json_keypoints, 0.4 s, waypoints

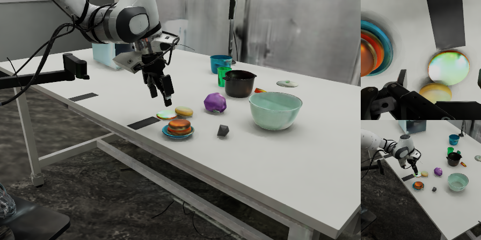R 753 -160 65, 16 -10 -98, 53 85 0, 87. Camera -111 -648 430, 83 40 -40, 44 -90 0
{"arm": {"points": [733.6, -148.4, 183.1, 724.8, -205.7, 65.1, 782.0, -115.0, 65.5]}}

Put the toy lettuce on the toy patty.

{"arm": {"points": [765.6, -141.7, 152.2, 753.6, -199.4, 34.6, 817.0, -112.4, 34.7]}}
